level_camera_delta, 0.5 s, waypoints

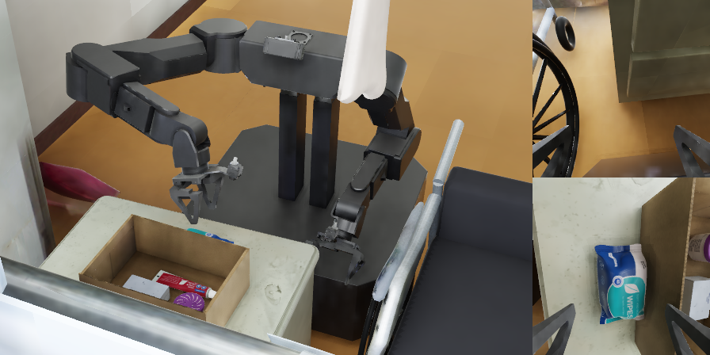R -136 1125 1354, 14 92 -36, -36 -30 -89, 89. L 153 1428 1476, -34 65 -68, -90 0 45, 99. Base. Camera 1230, 0 61 79, 100 0 0

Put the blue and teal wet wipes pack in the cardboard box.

R496504502500500500501 L501500500500499500500 B500500500
